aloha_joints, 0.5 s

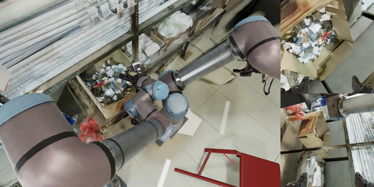R joints -39 -47 73 -39 -66 -76, -82 -737 396, 88 43 -22, 25 -3 97, 87. L joints -4 -82 127 -138 -34 -40, 321 -220 411, 82 -10 -56, 48 66 58, 82. Camera -88 97 1160, 33 -34 -88, -72 -69 0
[-0.070, -1.436, 2.210, -2.400, -0.601, -0.704, 0.94, -0.681, -0.824, 1.273, -0.687, -1.153, -1.323, 1.00]

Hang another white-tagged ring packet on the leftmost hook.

[0.272, -1.126, 2.226, -2.906, -1.082, -0.765, 0.94, -0.681, -0.824, 1.273, -0.687, -1.153, -1.323, 1.00]
